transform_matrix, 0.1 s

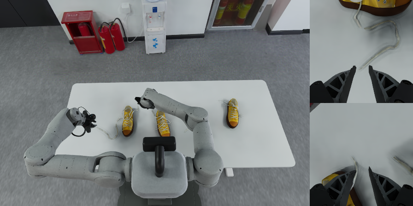R 511 111 83, 30 22 -93, -38 -87 -33, 29. L 361 431 113, 24 -23 -94, -94 -31 -16, 29. Camera -129 1 1268, 49 2 -87, -1 -100 -2
right matrix: 0.877 -0.377 0.298 0.511 -0.448 -0.866 0.223 0.111 0.174 -0.329 -0.928 0.083; gripper: 0.029
left matrix: 0.256 -0.938 0.235 0.361 -0.923 -0.309 -0.227 0.431 0.286 -0.159 -0.945 0.113; gripper: 0.029

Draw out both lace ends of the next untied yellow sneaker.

right matrix: 0.943 -0.210 0.257 0.509 -0.269 -0.937 0.221 0.097 0.195 -0.278 -0.941 0.095; gripper: 0.030
left matrix: 0.224 -0.933 0.280 0.354 -0.922 -0.296 -0.250 0.365 0.317 -0.202 -0.927 0.120; gripper: 0.030
